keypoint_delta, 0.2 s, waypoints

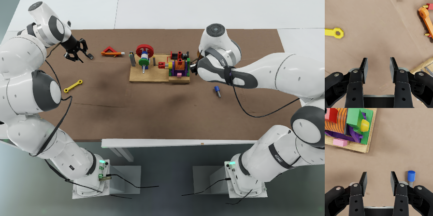R 184 898 625, -2 99 14, 98 -1 19, 44. L -459 897 727, 22 97 0, 66 -15 74, 39. Camera 1049, -2 91 42, 100 2 0

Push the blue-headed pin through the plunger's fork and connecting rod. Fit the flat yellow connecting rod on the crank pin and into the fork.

R543514487499498501489500503 L491496491489503504507499501
